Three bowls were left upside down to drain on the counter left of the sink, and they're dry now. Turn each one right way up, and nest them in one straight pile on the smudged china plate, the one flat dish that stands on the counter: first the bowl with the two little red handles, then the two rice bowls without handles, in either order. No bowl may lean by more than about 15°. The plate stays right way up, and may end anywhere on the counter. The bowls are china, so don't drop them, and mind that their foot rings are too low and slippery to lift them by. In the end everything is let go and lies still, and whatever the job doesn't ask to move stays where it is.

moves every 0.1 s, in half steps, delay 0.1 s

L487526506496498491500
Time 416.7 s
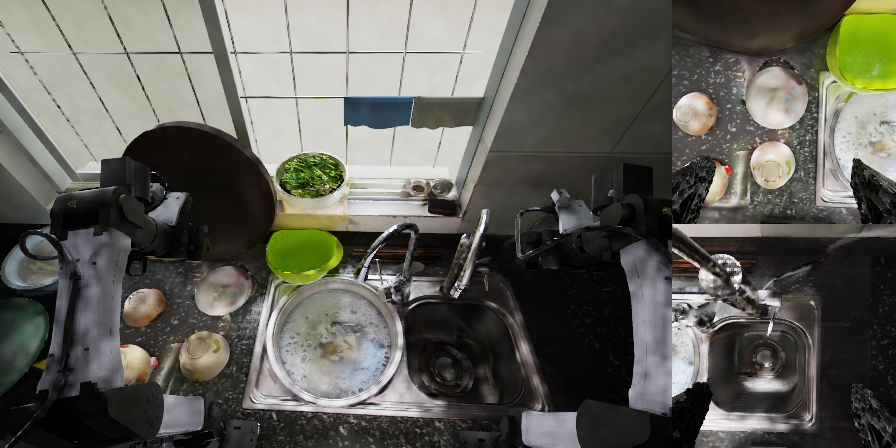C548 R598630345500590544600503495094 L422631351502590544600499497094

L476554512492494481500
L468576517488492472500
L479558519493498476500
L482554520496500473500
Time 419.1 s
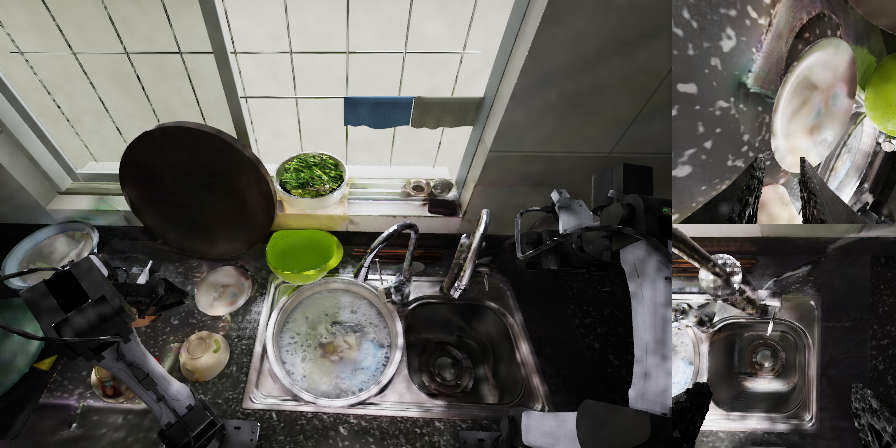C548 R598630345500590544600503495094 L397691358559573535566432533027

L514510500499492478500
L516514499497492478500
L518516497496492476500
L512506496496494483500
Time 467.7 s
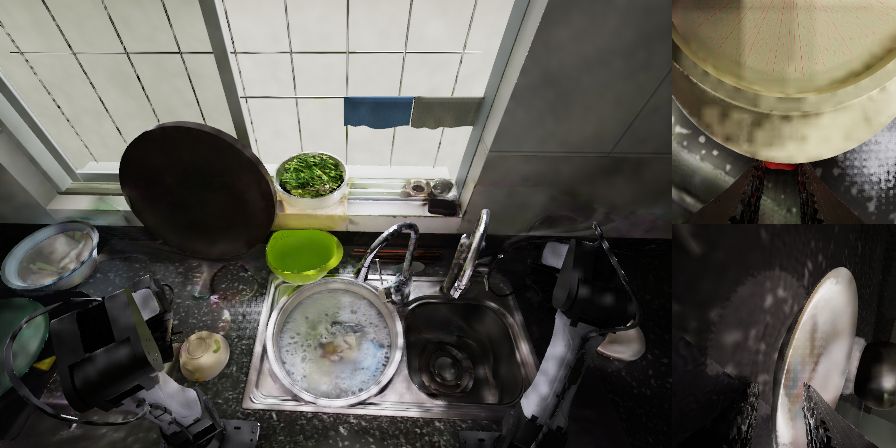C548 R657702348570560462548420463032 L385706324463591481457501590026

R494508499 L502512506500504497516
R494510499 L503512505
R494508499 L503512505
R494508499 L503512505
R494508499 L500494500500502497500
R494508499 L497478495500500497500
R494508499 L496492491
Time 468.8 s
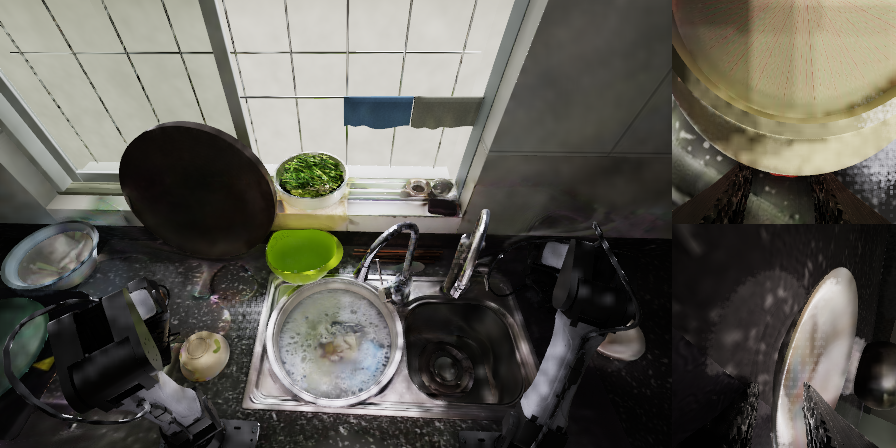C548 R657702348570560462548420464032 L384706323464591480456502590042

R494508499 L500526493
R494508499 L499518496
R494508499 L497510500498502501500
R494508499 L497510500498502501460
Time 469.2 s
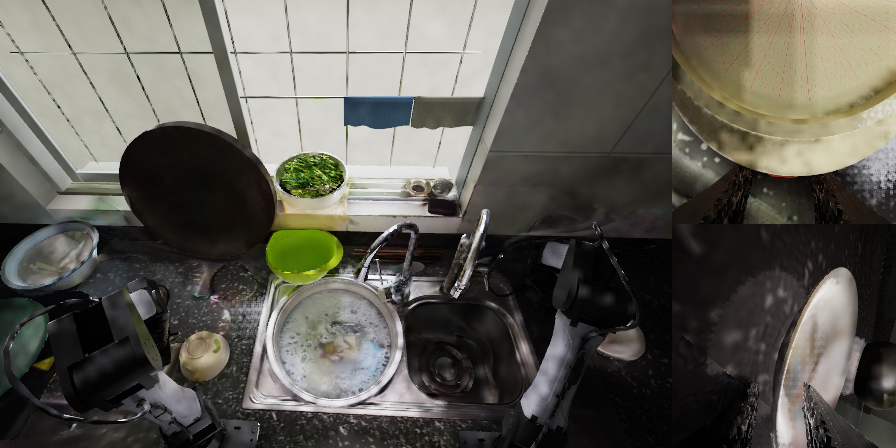C548 R657702348570560462548420464032 L383706323464591481456501590042

R494508499 L497510500498502501460
R494508499 L499510498497502500473
R494508499 L500510500497502500473
R494508499 L500510500498502501473
R494508499 L499510498
R494508499 L499510498
R494508499 L499510498
R494508499 L499510498
R494508499 L499510498
R494508499 L499510498
R494508499 L499510498
R494508499 L499510498
R494508499 L499510498
R494508499 L499510498
R494508499 L499510498
R494508499 L499510498
R494508499 L499510498
R480498507 L491482501499502506490
R463486514505502507500 L482452503498504511490
R449476518506502508500 L476424504500504517490
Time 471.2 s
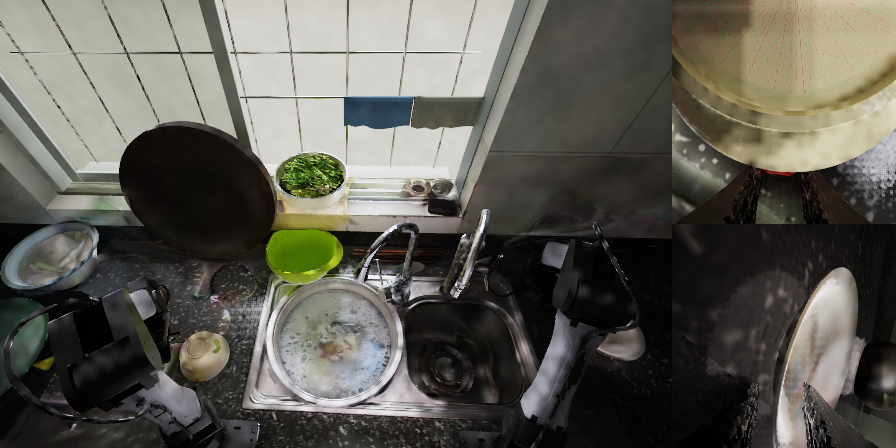C548 R656702349570560462549421464032 L383706323463591481456501590029

R455476517506504508500 L473424504500504517490
R450452516506504505500 L492404516511506519490
R443428516508504504500 L513394522519508516490
R437418498508502511500 L535392529525512514490
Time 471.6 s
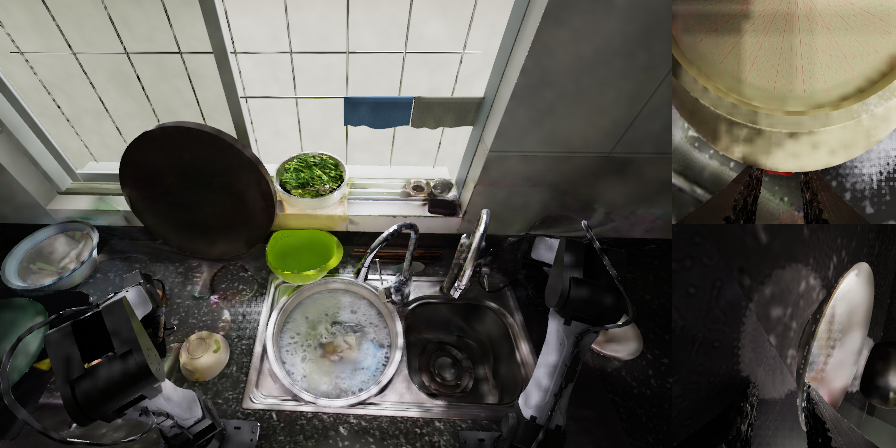C548 R648703351566566463555425464032 L383698324462591484456498590029

R441408483509498516500 L548398540530512511490
R451400466509496516500 L552410539533512509490
R478412462505498507500 L534434525523506506490
R470406460505492511500 L543426531531510505490
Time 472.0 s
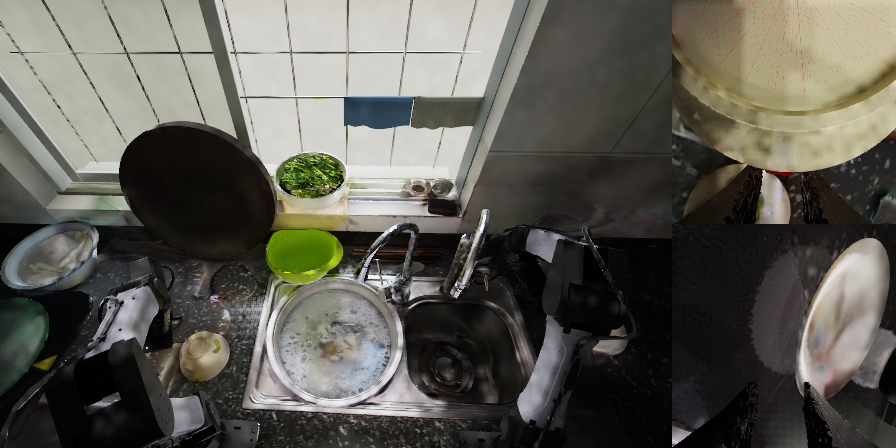C548 R636697351555577468567437461033 L392687329460592499464485592029

R456396462508488519500 L558412540539514507490
R439380455513484525500 L578398548551522506490
R432372455518482526500 L582390547558524506490
R433388447517482525500 L571410531549520507490
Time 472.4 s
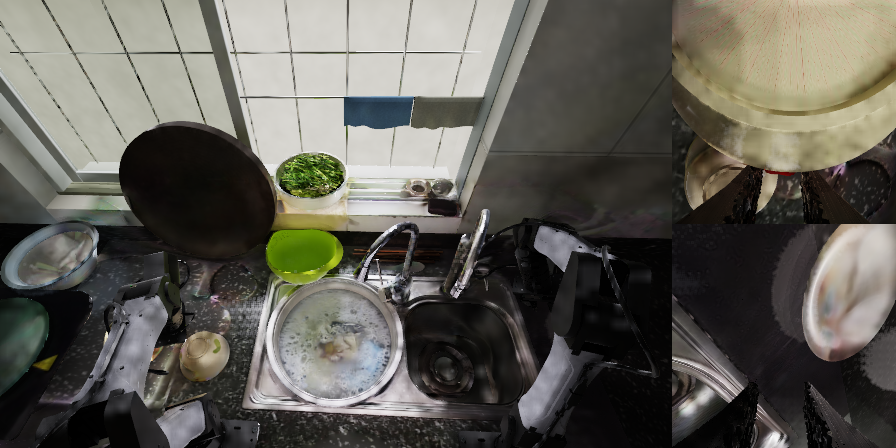C548 R626687348542588477578452460033 L403678334463591519474470592029

R435406443512482524500 L561430518542518507490
R444422444508484519500 L550444512536516509490
R448428446511484516500 L542446515537514508490
R445428443513484515500 L540446518539512507490
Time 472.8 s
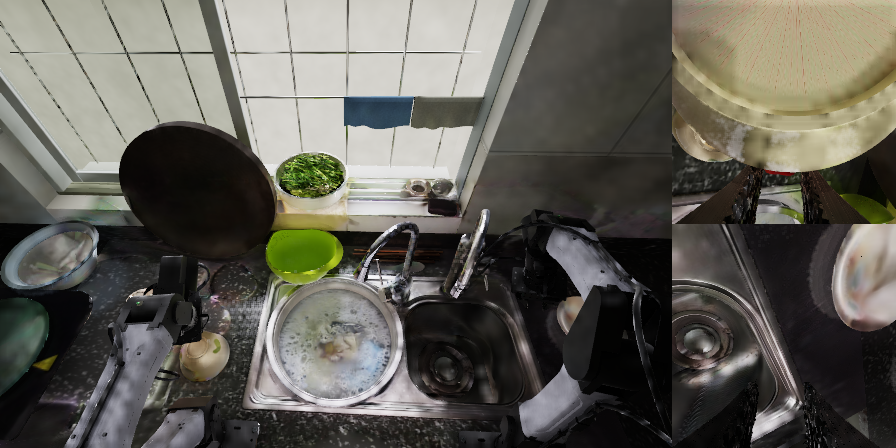C548 R613676343526596490588472463033 L416669336468586540487455588029

R449430445514486512500 L532448521539510507490
R448430446516484513500 L533444523541512506490
R445436443516484513500 L534440525544512503490
R450442442516486513500 L534438527546512502490
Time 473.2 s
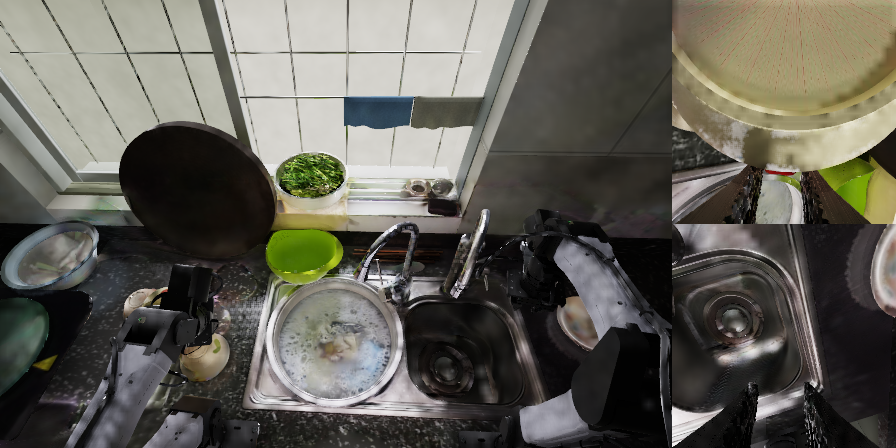C548 R602669338512599500594489468033 L425665336475582552495445583029

R449444441516486513500 L538436530549512500490
R449448441518486515500 L543432531552514498490
R451454444518486512500 L543430531551512496490
R450456442519488513500 L547426528556514493490
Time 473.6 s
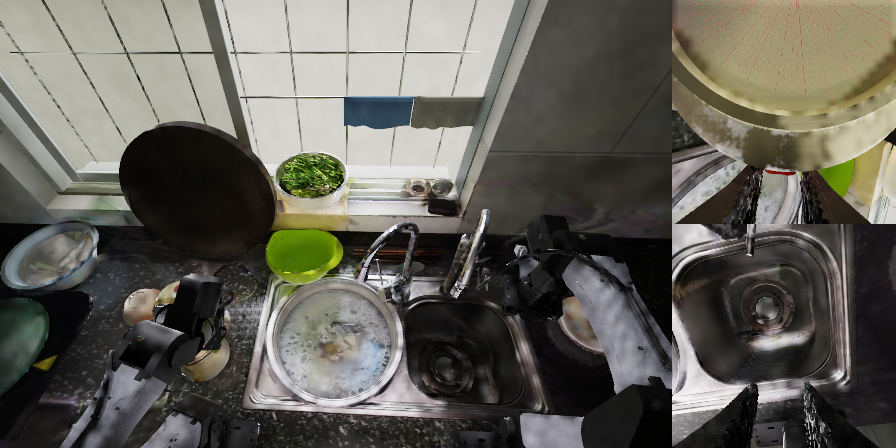C548 R590662332498599510597505475033 L434661335485575564504436576029

R445458443521488517500 L552424525556514490490
R456462448518492515500 L546428524552512488490
R454464449519492516500 L549422522553512485490
R450464450520492518500 L553418519554512479490
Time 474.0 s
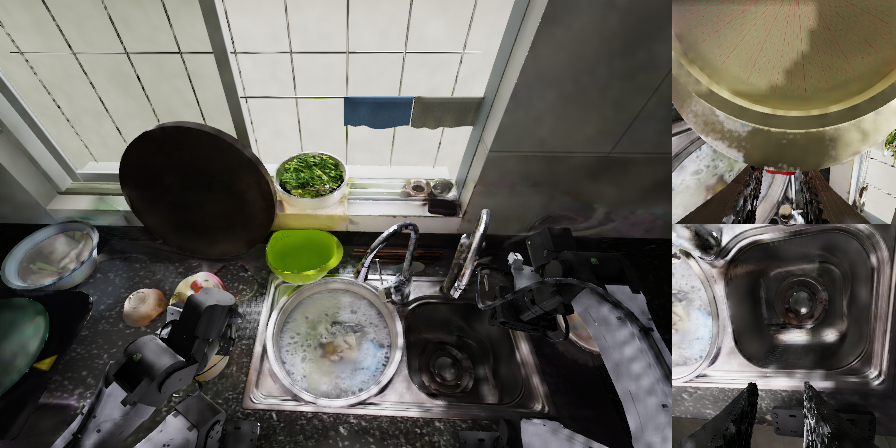C548 R579658325483597518597520485033 L443657335498566575511425566029

R458470454519494516500 L549422517551512482490
R456464465525494519500 L557420511550514474490
R454462476529494521500 L562414505553514470490
R466468487525498514500 L552420508546510472490
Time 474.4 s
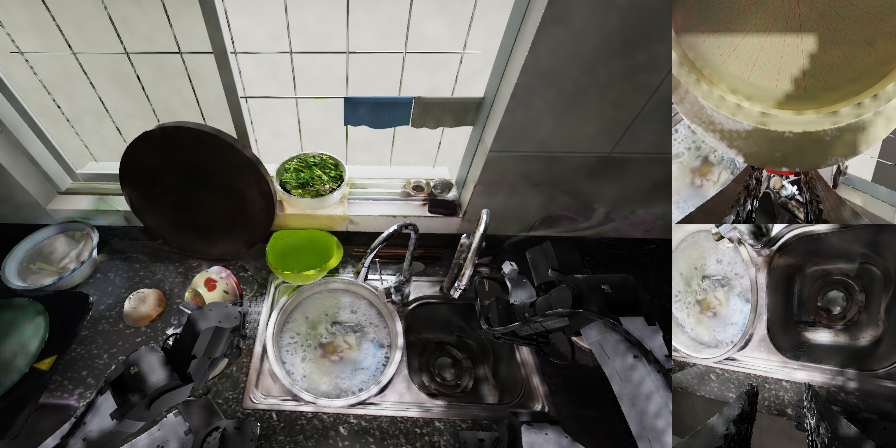C548 R569654319467592523594535496033 L452653333512556582515417554029

R462464488527496520500 L553416502545510466490
R453460489530494525500 L552414498544508462490
R464466494528498519500 L544422496540506467490
R458458493529496524500 L551418489538510464490
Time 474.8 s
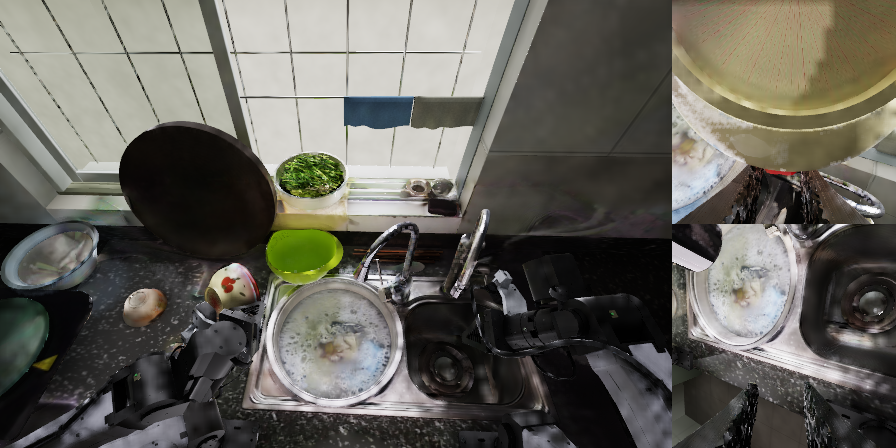C548 R560652313453584525588548505033 L462650329528545585516410542029

R453454496528496529500 L551416486538510461490
R464460501524498524500 L539422490534506464490
R462456502526496526500 L545426481531510464490
R460452506525496529500 L548426474529510465490
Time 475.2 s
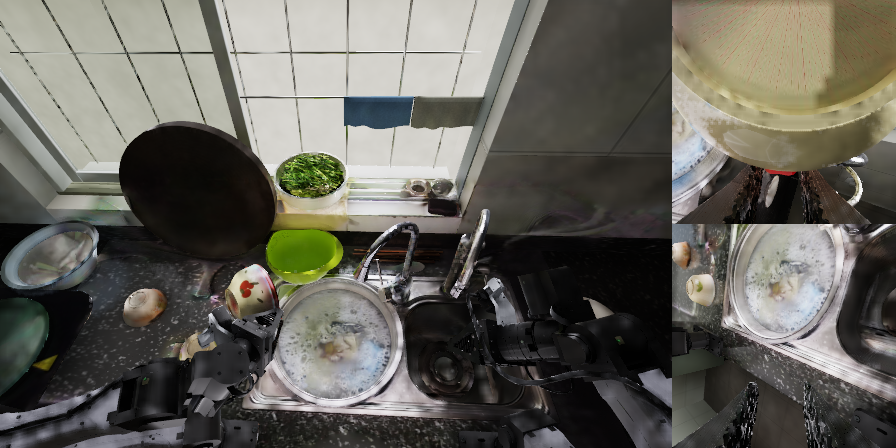C548 R552648309439575524579560514033 L471646324542534584513406531029

R460452506525494529500 L550432470527512466490
R457448508523494530500 L553430460525514466490
R456442511525494532500 L549430458523512467490
R456442511525494532500 L548430454521512468490
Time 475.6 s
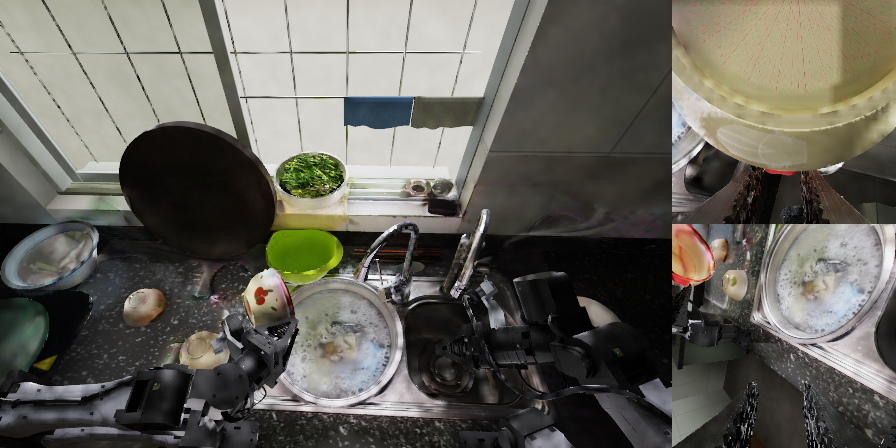C548 R544645307426564520567571522033 L480643317555523580509403522029

R457444515522496531500 L548434449520512469490
R455444519522494531500 L544434447519512472490
R453444521519494531500 L545434442518514473490
R469448522520500525500 L527440462513506474490
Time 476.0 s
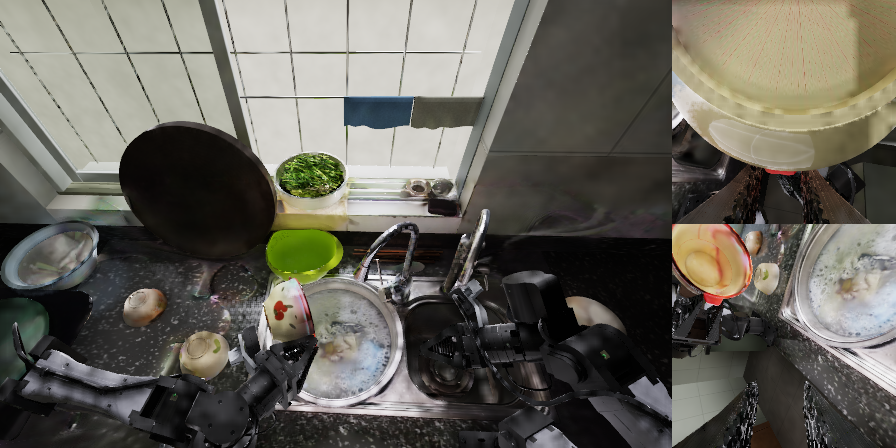C548 R536642306416553512554579527033 L490640307567513573505401513029

R463440521521496529500 L527440462513506476490
R455436519520492532500 L529440458515508480490
R459442519521494529500 L527446462513508484490
R452438519520490532500 L523440467509508481490
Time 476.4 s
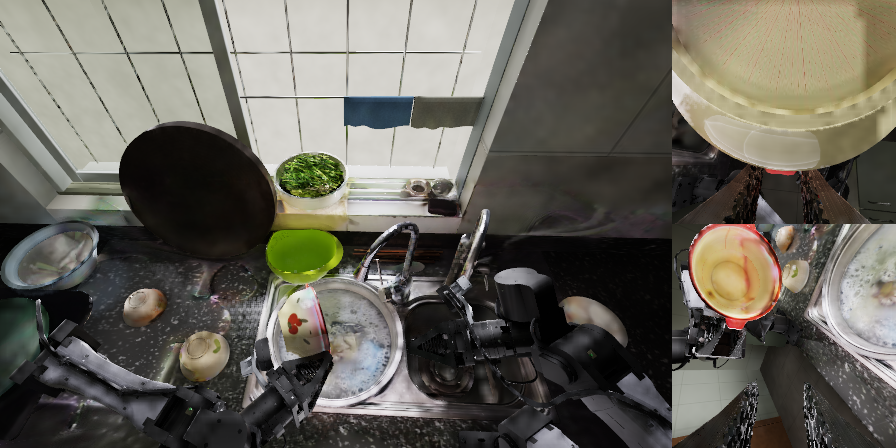C548 R530638305409542505541585532033 L497637298573506568503400506029

R445430519520486539500 L516432474505506479490
R438426516521480544500 L509456479502506486490
R436424513522478546500 L504476485501504494490
R439422511523476547500 L498476494500502493490
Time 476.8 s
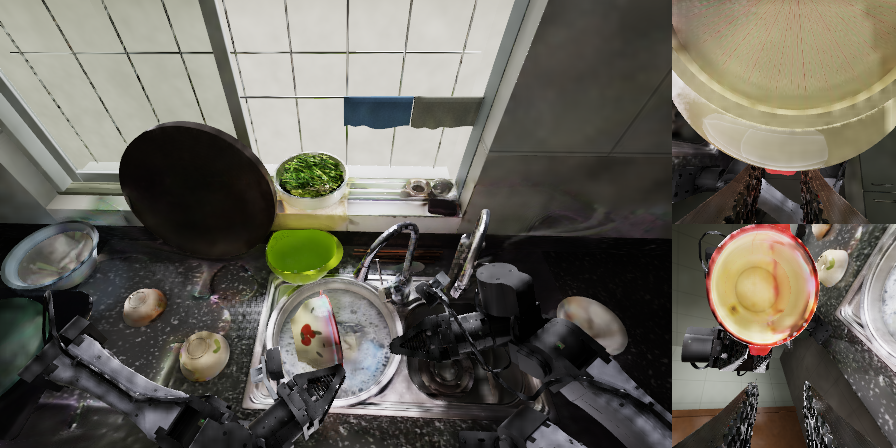C548 R521635304404528491524591534033 L501636294576504565505400501029

R444420507526476548500 L498474497499502491490
R461426510525486539500 L496472498498502490490
R469428507525488536500 L496472498498502490490
R475428506527492535500 L496470498498502490490
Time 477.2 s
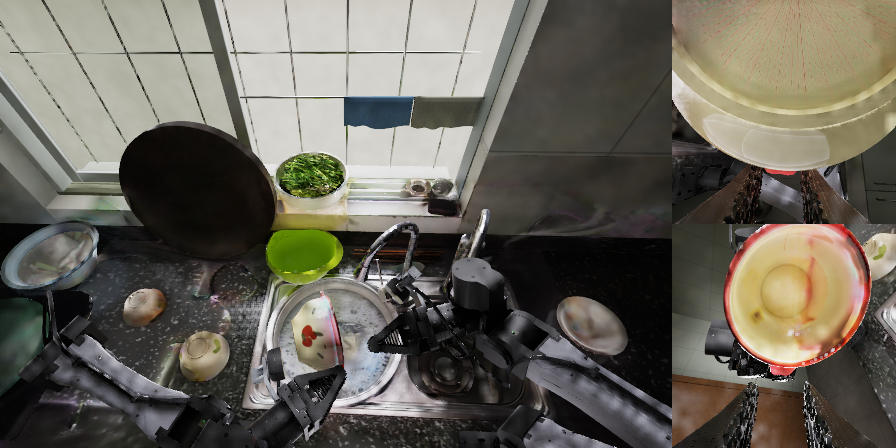C548 R512633304404514475505593535033 L501637294576505565506400501029

R476438507525494532500 L496470498498502490490
R480448509521498527500 L496470498498502490490
R484448511520500525500 L496470498498502490490
R490446517519508521500 L496470498498502490490
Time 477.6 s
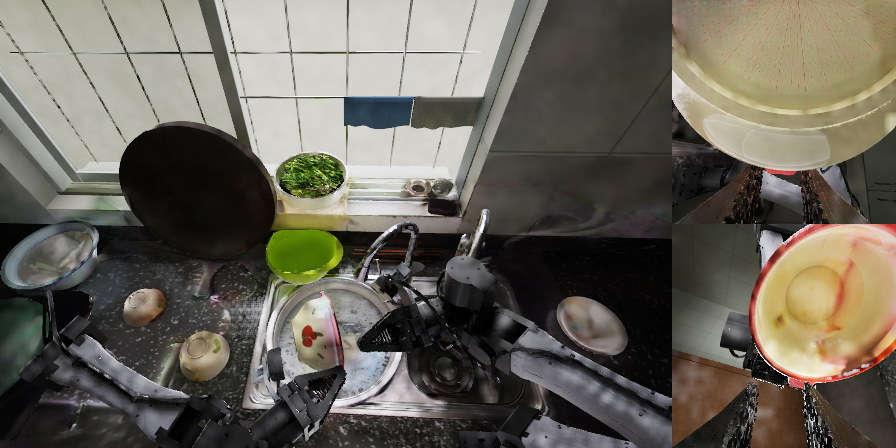C548 R508630303406506466492592538033 L501637294576505565506400500029

R494448523517516517500 L496468498498502490490
R498446528516522516500 L498468497498502487490
R499446533518526515500 L498468497498502487490
R499448533516526513500 L496468498498502487490
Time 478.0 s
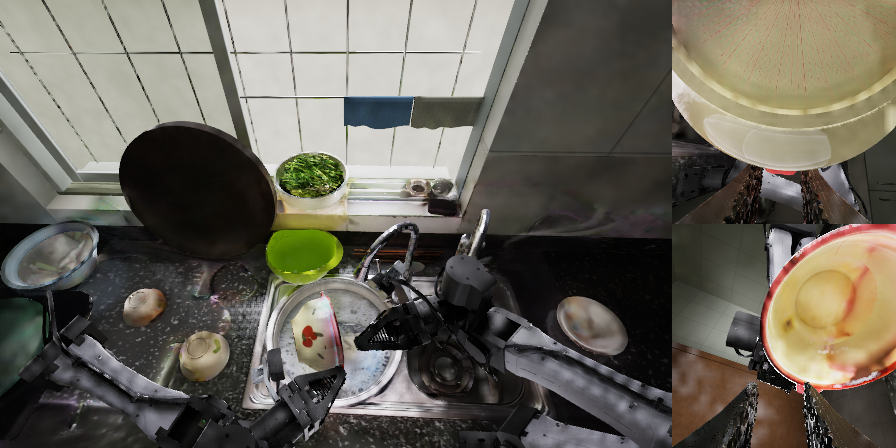C548 R507629303407504464489591539033 L501637294576505565507400500029

R499448530516524513500 L496468498498502487490
R499448530516524513500 L496468498498502487490
R499448530516524513500 L498466497498502487490
R499448530516524513500 L498466497498502487490
R499448530516524513500 L496468498496502488490
R499448530516524513500 L496470498496502488490
R500450527516522513500 L496470498498502490490
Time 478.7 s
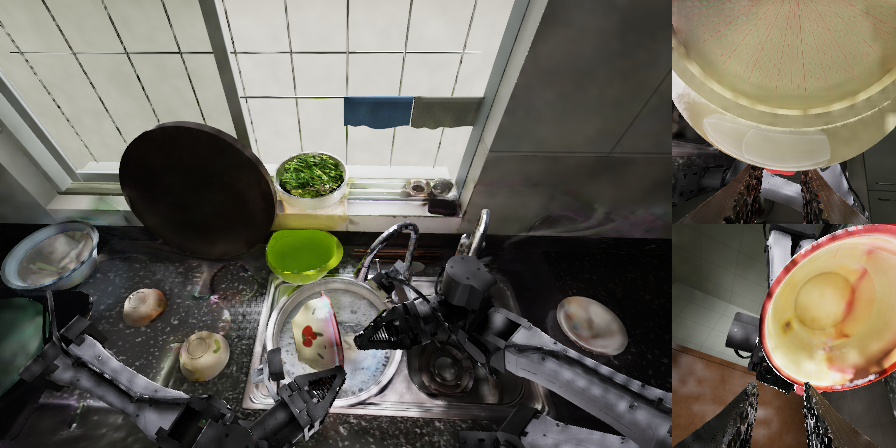C548 R507628304406504465489591540033 L501637294576505565506400500029

R499458523512518511500 L496470498496502488490
R499474520507514507500 L496470498496502488490
R497486520503512505500 L496470498498502490490
R498488518503512505500 L496470498496502488490
